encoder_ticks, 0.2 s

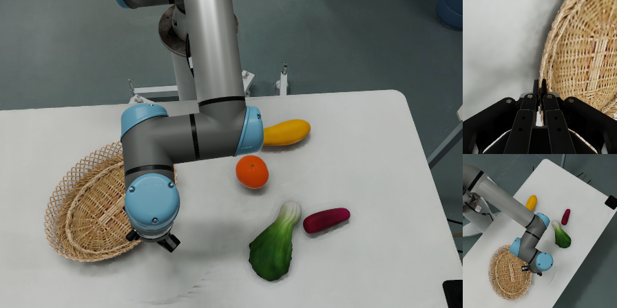R joints 122 -124 -84 -73 81 49, 627 185 53, -8 -24 -97, -28 -93 25, 6. Camera 809 438 887, -44 -18 -88, -39 92 1
3434,642,1089,1217,2973,2609,6

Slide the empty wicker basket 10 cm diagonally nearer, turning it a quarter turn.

3453,720,977,1286,2948,2443,0
